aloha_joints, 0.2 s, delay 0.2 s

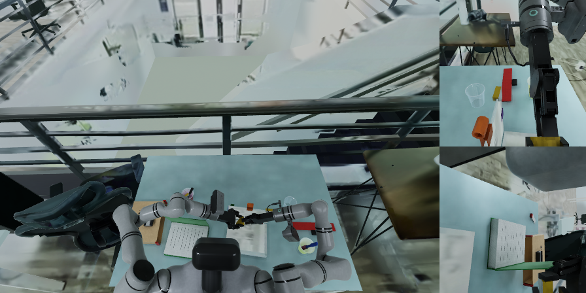R joints 17 82 -74 -93 -67 -100 24, 258 -136 268, 0 86 -50, -1 50 86, 30. L joints -57 -85 118 109 92 54 -165, 261 -107 261, 0 -80 -61, -100 0 0, 35. Camera -72 -48 1233, 62 4 -78, 2 -100 -3
[-0.987, -1.483, 2.065, 1.895, 1.607, 0.941, -2.871, 0.55, 0.292, 1.425, -1.297, -1.621, -1.165, -1.742, 0.412, 0.46]

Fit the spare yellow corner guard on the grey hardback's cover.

[-0.987, -1.483, 2.065, 1.895, 1.607, 0.941, -2.871, 0.00, 0.294, 1.460, -1.324, -1.657, -1.197, -1.707, 0.430, 0.46]
